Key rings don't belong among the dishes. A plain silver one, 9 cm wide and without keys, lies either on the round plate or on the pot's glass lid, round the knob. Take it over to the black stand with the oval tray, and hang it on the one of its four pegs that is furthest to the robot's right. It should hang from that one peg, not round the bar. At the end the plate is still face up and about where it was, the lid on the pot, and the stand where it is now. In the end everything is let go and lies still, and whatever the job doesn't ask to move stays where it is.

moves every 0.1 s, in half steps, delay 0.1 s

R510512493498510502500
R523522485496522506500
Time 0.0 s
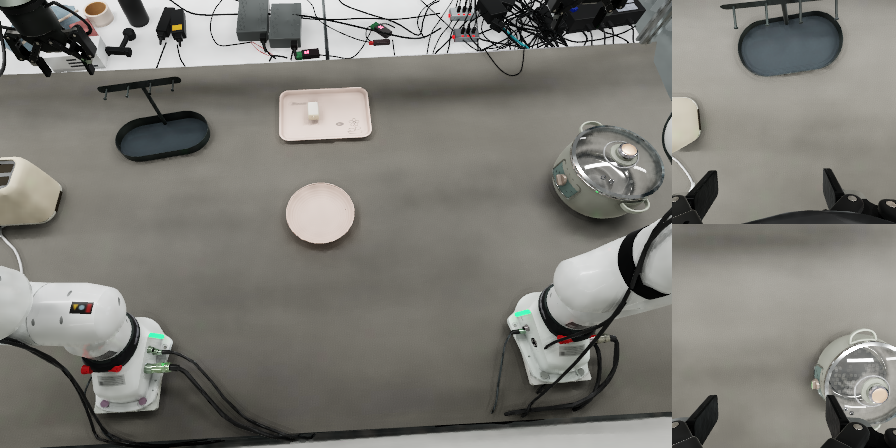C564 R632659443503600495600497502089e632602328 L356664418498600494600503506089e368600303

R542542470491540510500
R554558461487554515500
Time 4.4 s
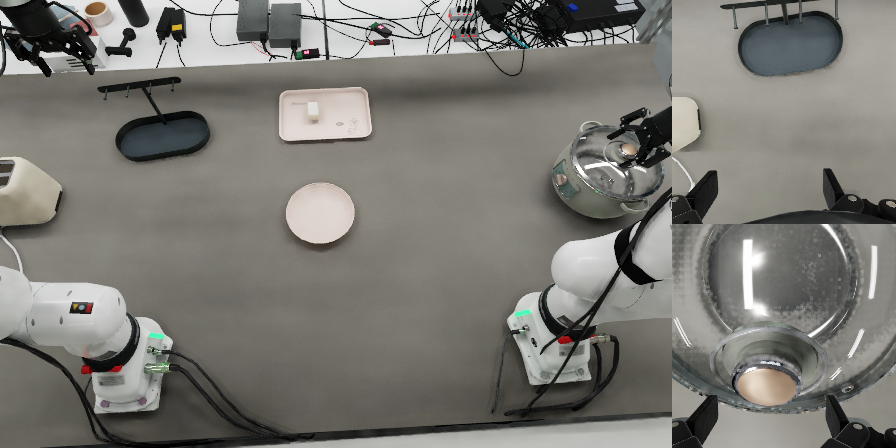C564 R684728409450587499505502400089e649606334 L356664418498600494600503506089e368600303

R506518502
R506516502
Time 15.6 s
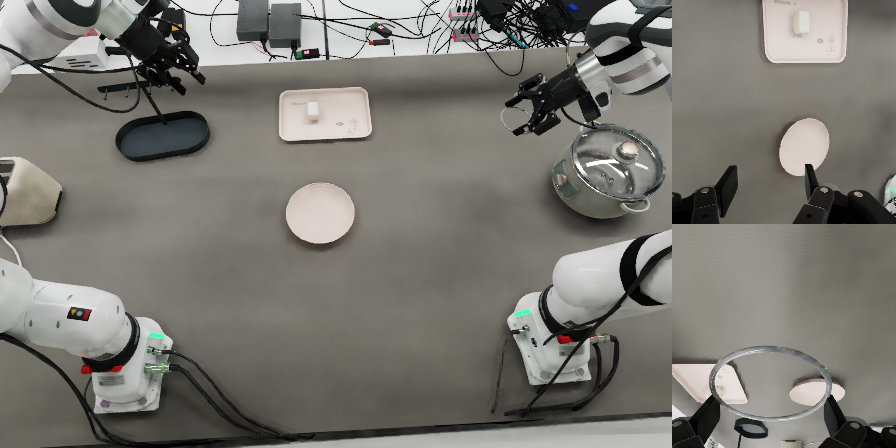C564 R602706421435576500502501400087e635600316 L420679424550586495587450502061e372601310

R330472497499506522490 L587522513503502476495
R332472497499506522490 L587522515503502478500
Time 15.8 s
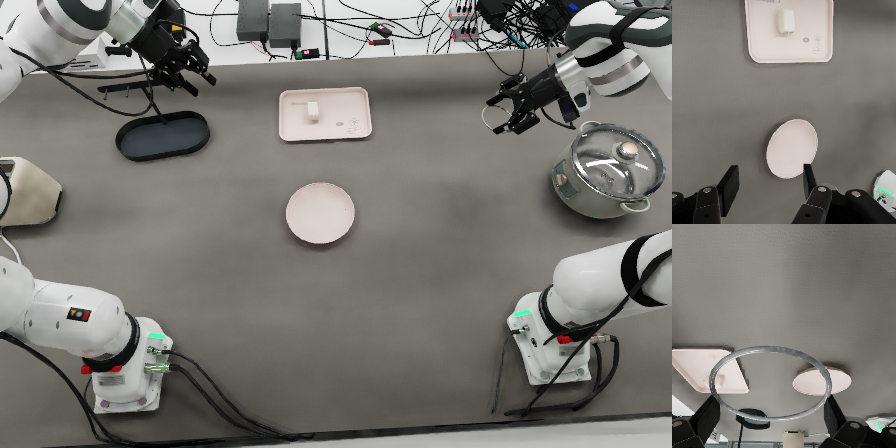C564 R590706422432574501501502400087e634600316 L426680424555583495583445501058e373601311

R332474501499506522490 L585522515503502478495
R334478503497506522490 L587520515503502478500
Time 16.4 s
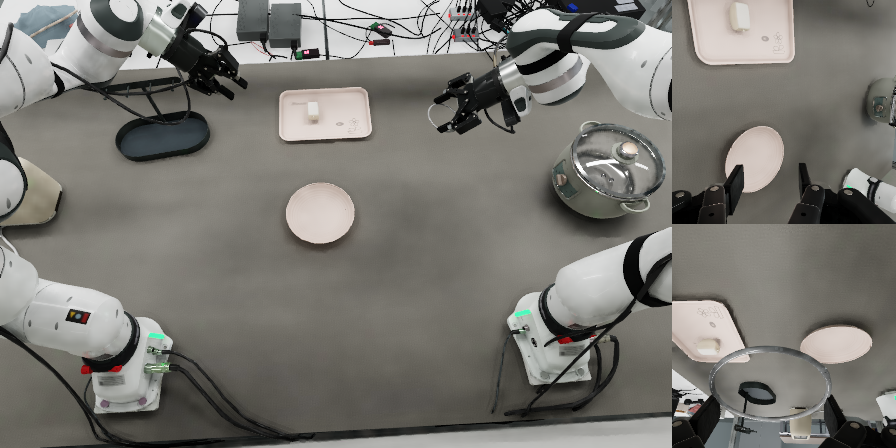C564 R555704422426567504498503400087e628600319 L445685426568573494574432500050e376603317

R326482524495504522490 L587520515503500478494
R326482524495504522490 L587520517503500478500
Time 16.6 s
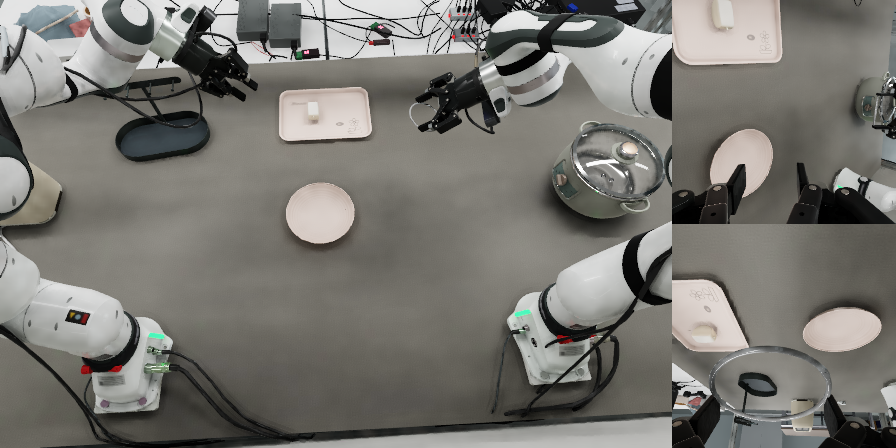C564 R543703423424565504497503400087e625601323 L451686427571570494570428499047e377604319

R326482524495504522490 L587520517503500478495
R326482526495504522490 L587518519503502478500
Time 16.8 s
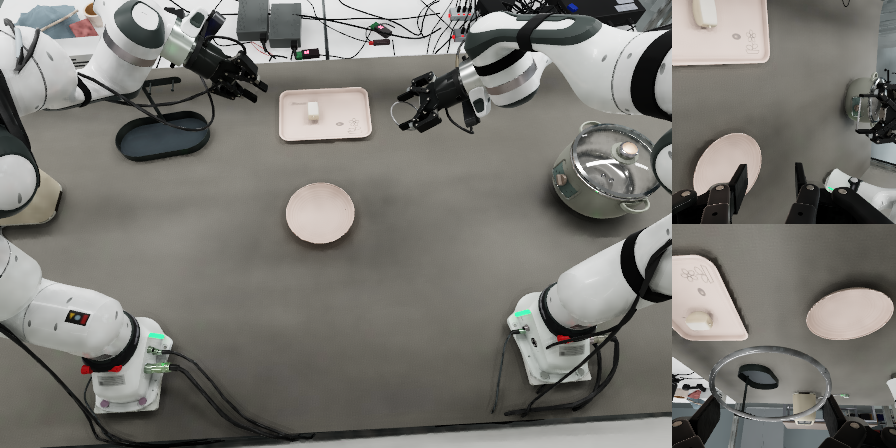C564 R531703424422562505496503400087e622602327 L457688427575566494566425499044e378605321

R326480526495504522490 L589518521503502476495
R324480526495504522490 L589516523503502476500
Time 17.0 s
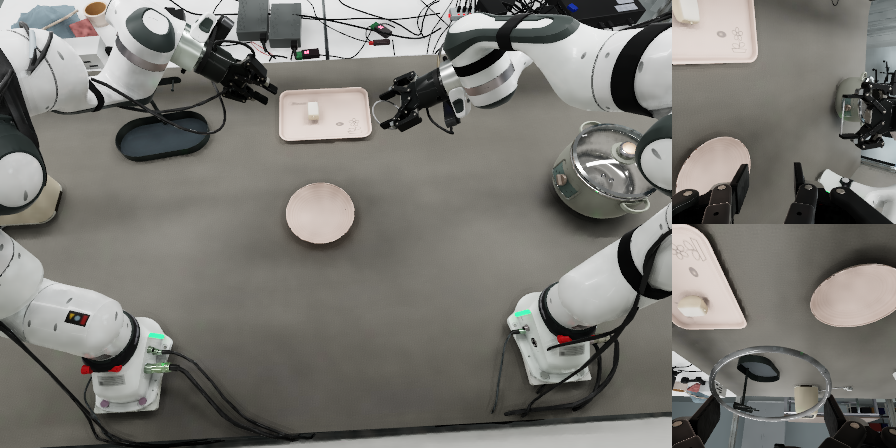C564 R520703425420560505496503400087e618604332 L463690427578562494562421498042e379606324

R336480525495504522490 L583514525505500478495
R350482524495504522490 L577514524505500482500
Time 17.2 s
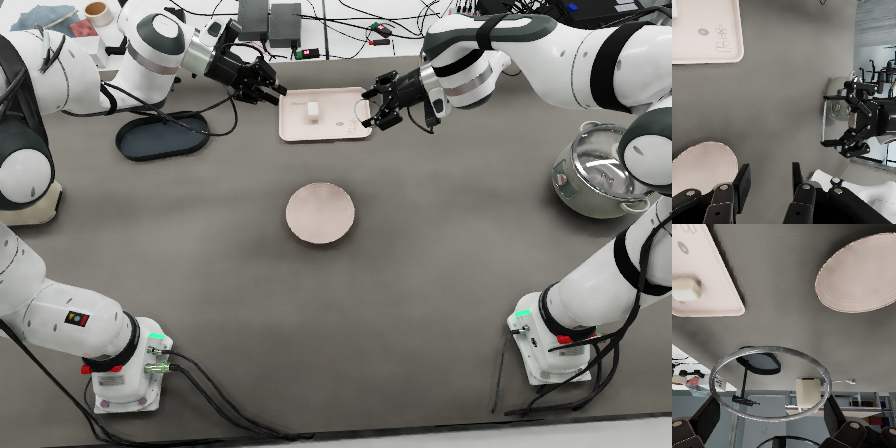C564 R508702426419558505495503400087e614607336 L469691427582557493557418498039e381607326

R377482523495504520490 L565510524503500484500
R397482520495504518490 L555506521503500486500
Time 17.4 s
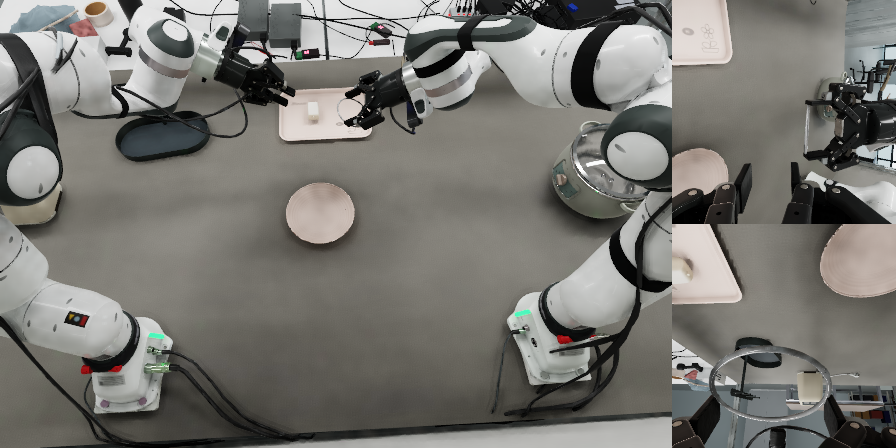C564 R499703427417556506495503400087e611609340 L473692428584554493554416497037e382609329

R421480518495504516490 L543502520503500490500
R439478513495504514490 L533500520504498492500
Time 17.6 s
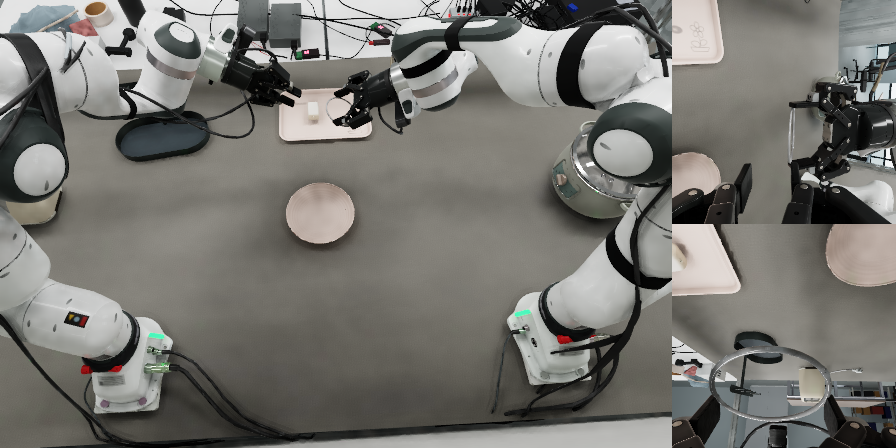C564 R494703429416555506495503400087e609611342 L476693428585552493552415497037e382610330

R458476508495504512490 L525496517504498494500
R470476504495502512490 L519496515504498496500
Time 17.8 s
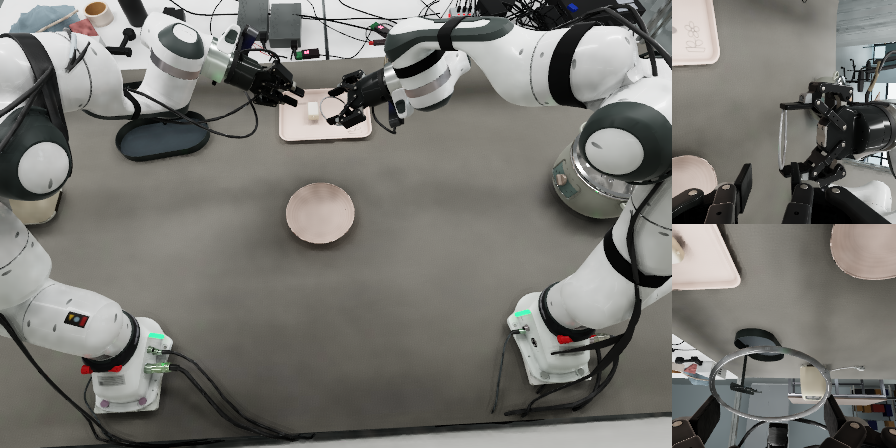C564 R491703429416554506494503400087e607612343 L477693429585551493551414497037e383610331

R478476503495502512490 L515496513
R480478501493502512490 L513496513
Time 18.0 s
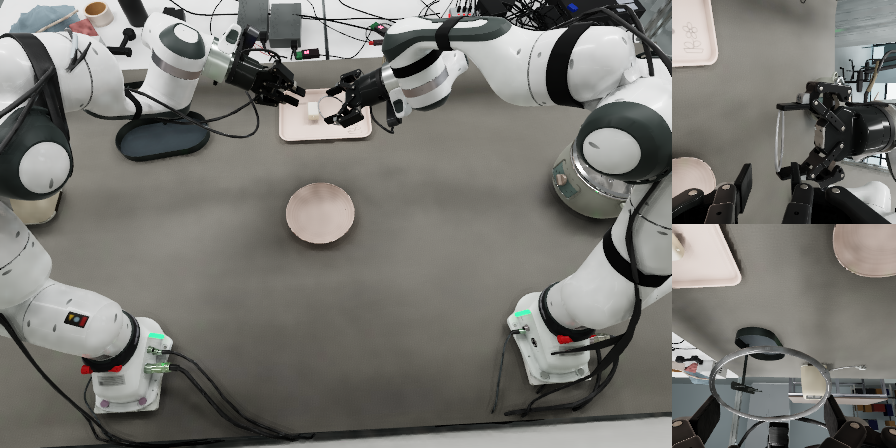C564 R491703430416554506494503400087e607613344 L478693429586551493551414497037e383610331

R480480499493502512490 L513496513
R482480499493502510490 L513496511
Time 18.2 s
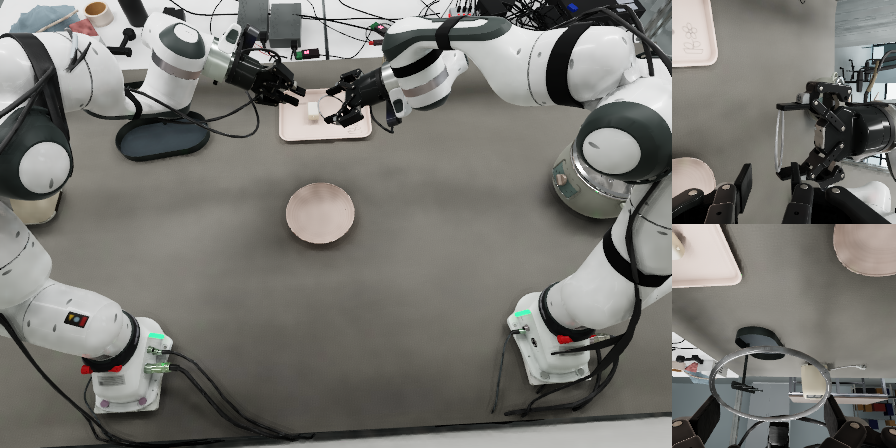C564 R490702430416553507493502400087e607613344 L478693429586551493551414497037e383610331

R484482499496500508490 L511498511
R488488497498498506490 L508500506
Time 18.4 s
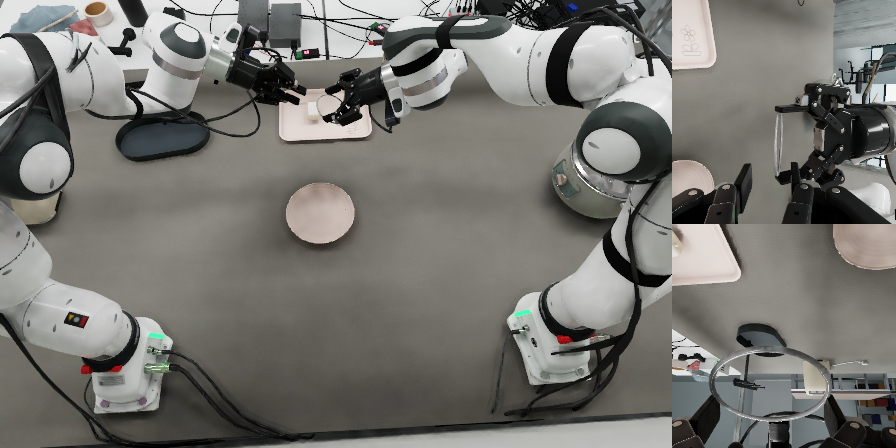C564 R489701430415552507493501400087e607613344 L479693430586551494551414496037e383610332

R492492498 L504502504
R496498498
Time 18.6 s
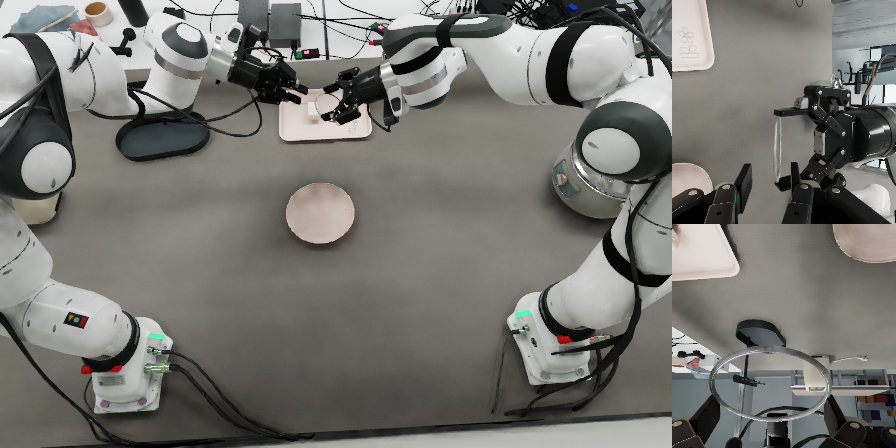C564 R488700430414551507493501400087e607613344 L479693430586551494550414496037e383611332

hold
hold
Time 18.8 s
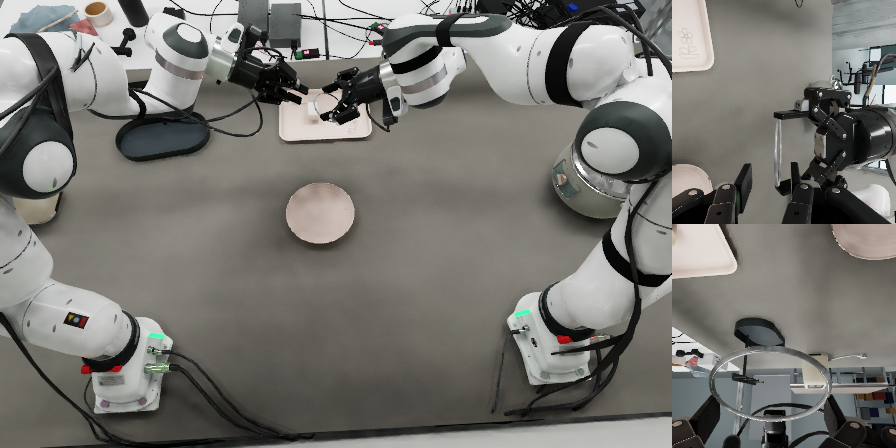C564 R488700430414550506493500400087e607613344 L479693431586550494550414496037e384611332

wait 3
L514506497
L526512495
L534516494
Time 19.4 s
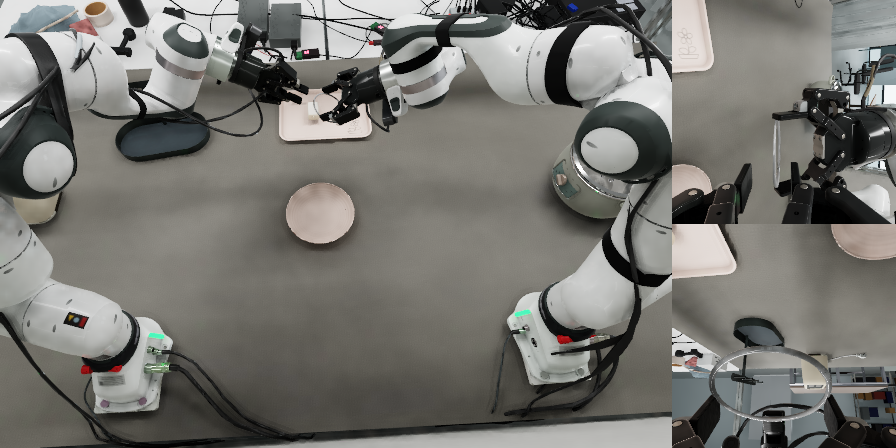C564 R488700430414550506493500400087e607613344 L480693431586550494550414496037e384611332

L534518494
L530518498
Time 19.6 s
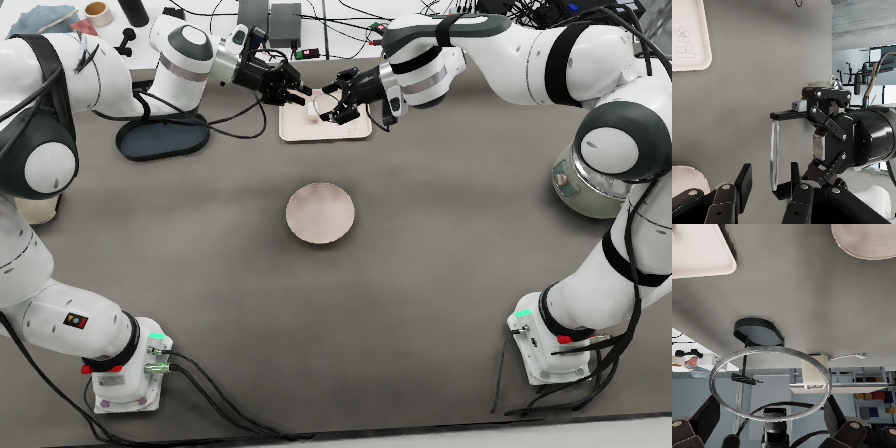C564 R488700430414550506493500400087e607613344 L483694430586550494550414496037e385611333

L524514499
L520512501
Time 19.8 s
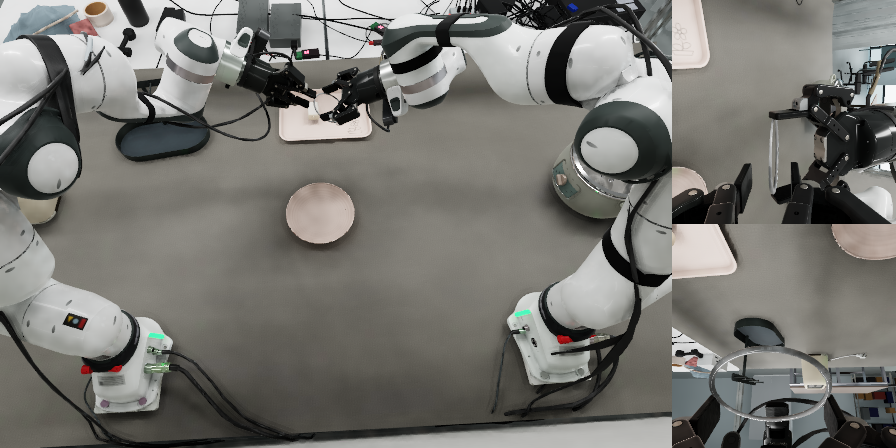C564 R488700430414550506493500400087e607613344 L485696429586551494550414496037e385612333

L518512503
L520510503
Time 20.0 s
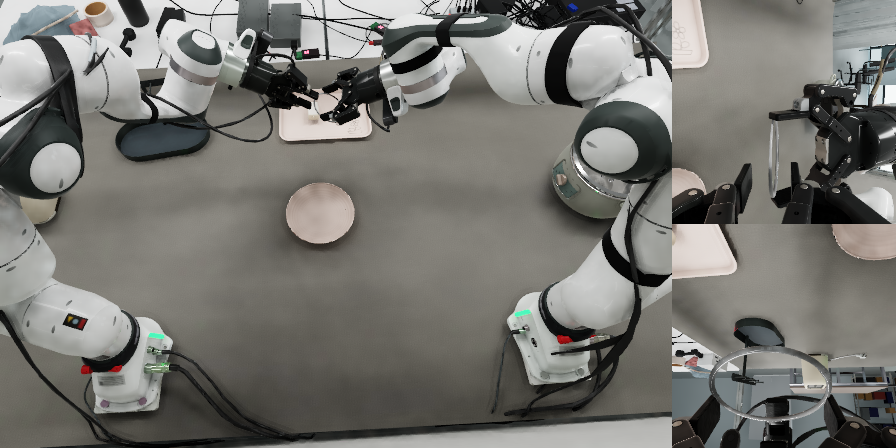C564 R488700430414550506493500400087e607613344 L486696429586551494550414496037e386612334

L520510501
L516508501
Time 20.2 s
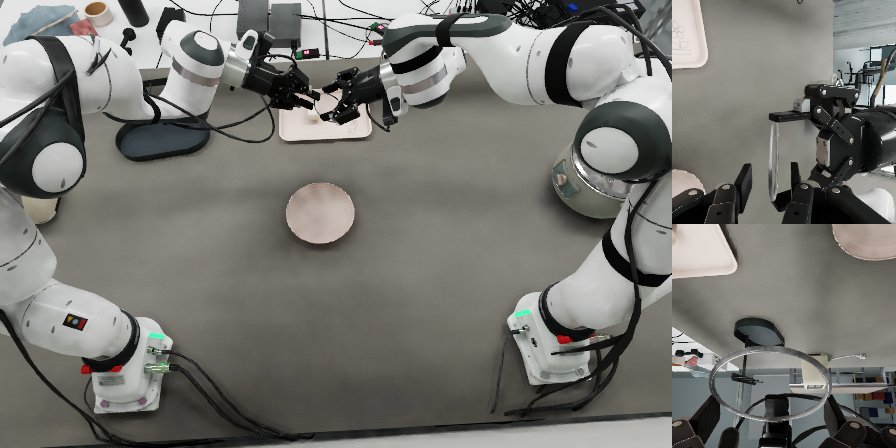C564 R488700430414550506493500400087e607613344 L487697429586551494550414496037e386613334

L510506501
L506504502
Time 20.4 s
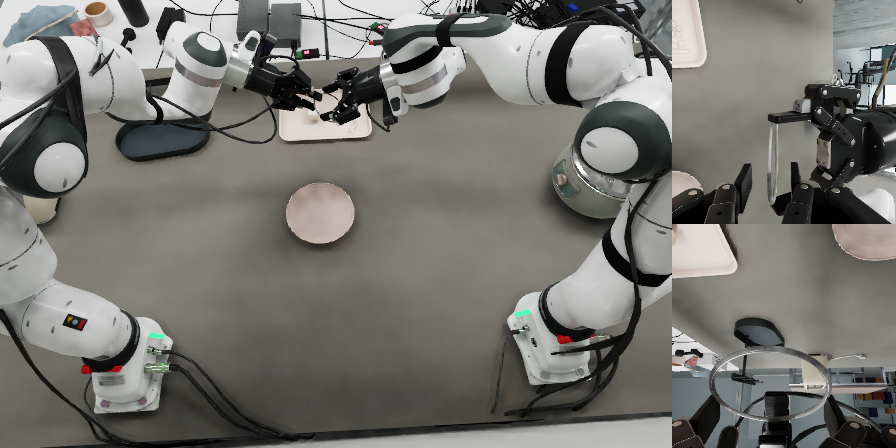C564 R488700430414550506493500400087e607613344 L488698429586551494550414496037e387613335

L504502502
hold
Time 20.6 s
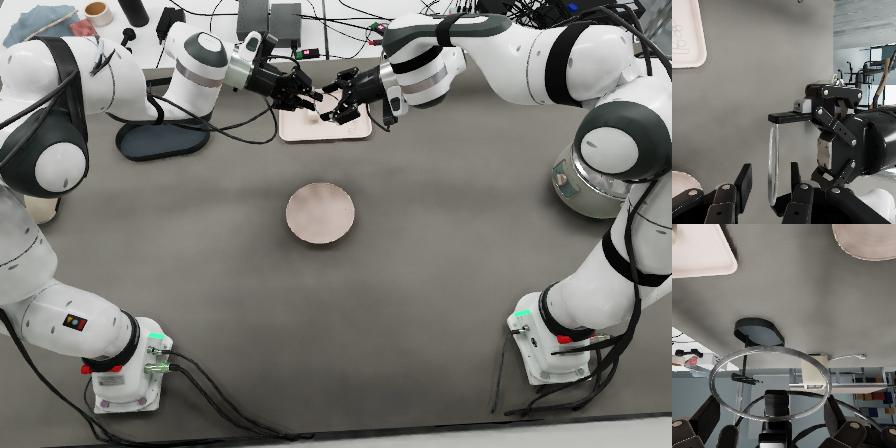C564 R488700430414550506493500400087e607613344 L488698429586551494550414496037e387613335

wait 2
L502500502500500500463
L502500500500500500463
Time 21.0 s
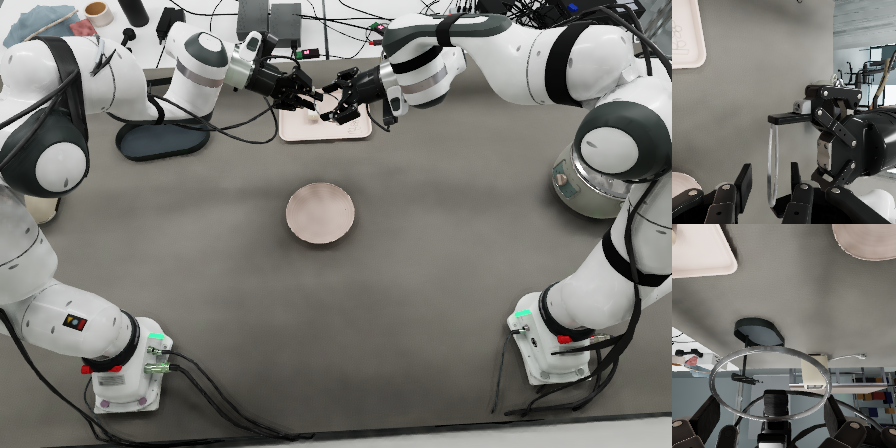C564 R488700430414550506493500400087e607613344 L488698429586550494550414496037e387613335

L502500500500500500463
L500500500500500500480
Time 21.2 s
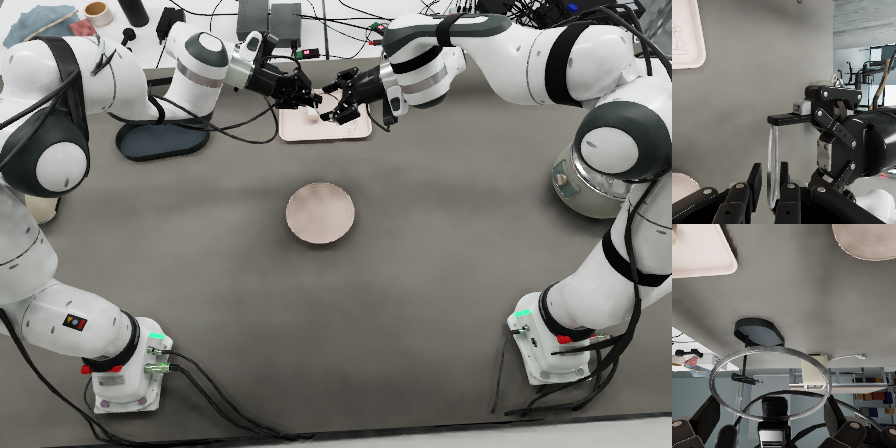C564 R488700430414550506493500400087e607613344 L489698430586551494550414496005e387613335

L500500500500500500495
hold
